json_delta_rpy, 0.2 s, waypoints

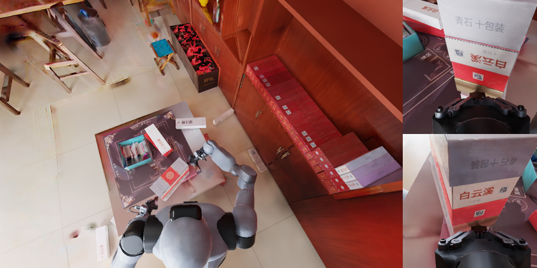R 432 67 120, -24 67 -71, 88 46 13, 0. L 214 266 121, 65 -26 -71, -38 -93 -1, 0. Camera 40 -42 1551, 42 -2 -91, -4 -100 0

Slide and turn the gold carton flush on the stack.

{"right": {"position": {"x": -23.0, "y": 25.8, "z": 7.5}, "rotation": {"roll": 1.9, "pitch": 1.0, "yaw": 3.9}}, "left": {"position": {"x": 10.3, "y": -19.1, "z": 20.4}, "rotation": {"roll": -2.3, "pitch": -3.1, "yaw": 0.6}}}
